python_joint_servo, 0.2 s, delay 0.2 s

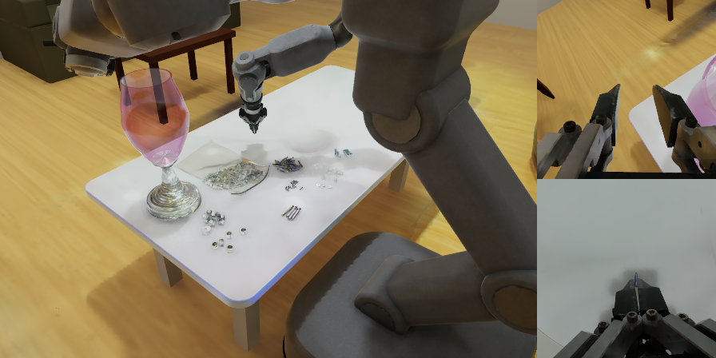R joints -16 76 -44 62 117 15 78, 534 -121 59, 26 -32 -91, -77 -64 1, 5. L joints -58 0 108 -106 -61 5 8, 556 385 417, 82 -31 -49, -48 -83 -29, 30. Camera -296 766 734, 53 -61 -59, -76 -65 -1
right.servo_j([-0.280, 1.330, -0.760, 1.076, 2.051, 0.267, 1.358])
right.gripper.move(0.005)
left.servo_j([-1.012, 0.001, 1.884, -1.841, -1.062, 0.094, 0.136])
left.gripper.move(0.030)

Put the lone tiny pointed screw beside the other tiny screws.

right.servo_j([-0.282, 1.174, -0.888, 1.427, 2.064, 0.166, 1.374])
right.gripper.move(0.000)
